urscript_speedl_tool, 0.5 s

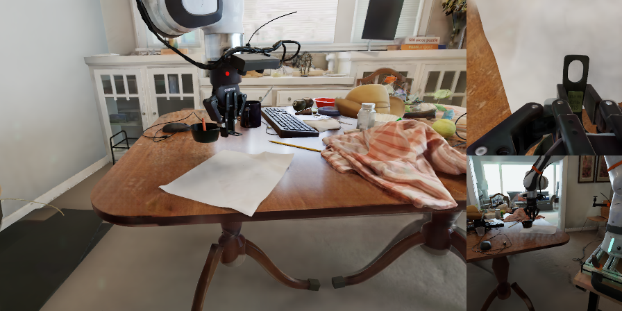R -17 174 611, 1 100 0, -64 1 -77, 23. Camera 265, -1 37 93, 100 2 0

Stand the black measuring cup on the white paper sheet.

speedl(in_tool([0.111, -0.003, 0.041, 0.00, 0.00, 0.00]), a=5)
rq_move(255)
